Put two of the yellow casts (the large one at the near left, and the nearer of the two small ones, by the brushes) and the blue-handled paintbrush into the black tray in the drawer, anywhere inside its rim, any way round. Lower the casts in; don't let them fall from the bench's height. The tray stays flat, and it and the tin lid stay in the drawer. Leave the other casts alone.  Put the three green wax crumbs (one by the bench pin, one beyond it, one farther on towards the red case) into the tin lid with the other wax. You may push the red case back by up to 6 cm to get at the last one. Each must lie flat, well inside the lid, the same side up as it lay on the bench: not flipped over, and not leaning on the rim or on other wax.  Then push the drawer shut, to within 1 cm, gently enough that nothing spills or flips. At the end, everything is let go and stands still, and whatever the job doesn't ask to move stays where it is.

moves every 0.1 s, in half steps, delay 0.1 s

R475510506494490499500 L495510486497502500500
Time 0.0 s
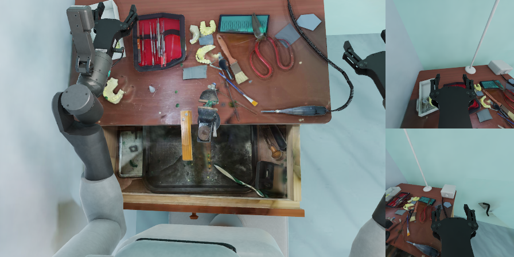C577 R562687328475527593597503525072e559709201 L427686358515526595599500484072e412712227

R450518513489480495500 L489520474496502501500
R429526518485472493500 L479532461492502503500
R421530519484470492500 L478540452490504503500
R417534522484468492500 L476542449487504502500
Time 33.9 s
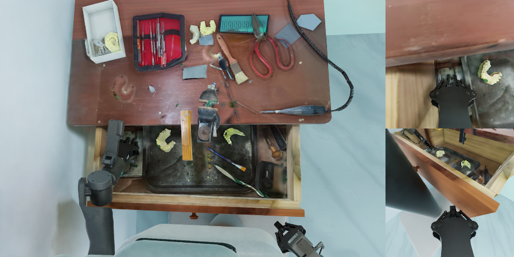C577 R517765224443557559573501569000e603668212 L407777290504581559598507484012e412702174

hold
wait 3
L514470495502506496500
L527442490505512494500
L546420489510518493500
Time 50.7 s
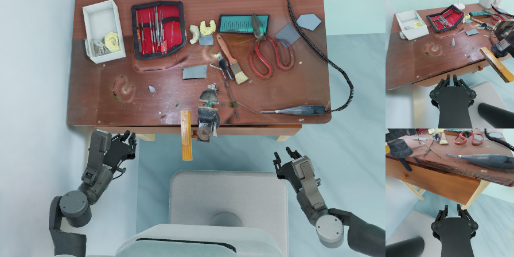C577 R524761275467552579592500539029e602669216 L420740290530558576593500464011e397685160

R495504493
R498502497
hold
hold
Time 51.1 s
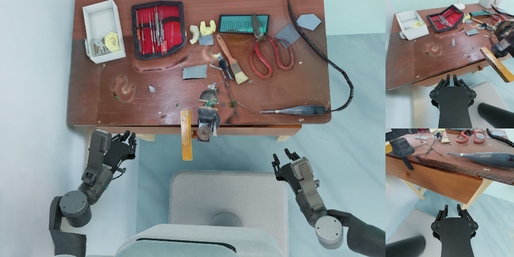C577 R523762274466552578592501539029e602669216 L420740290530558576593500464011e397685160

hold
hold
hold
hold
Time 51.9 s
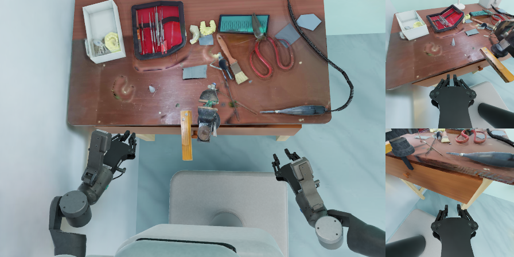C577 R523762274466552578592501539029e602669216 L420739290530558576593500464011e397685160

hold
hold
hold
hold
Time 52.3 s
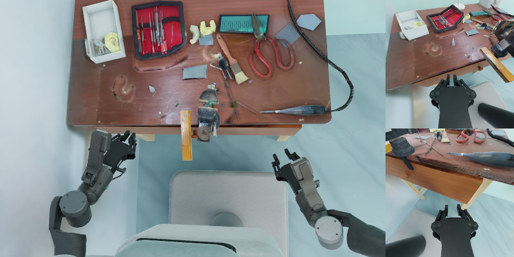C577 R523762274466552578592501539029e602669216 L420739290530558576593500464011e397685160

done
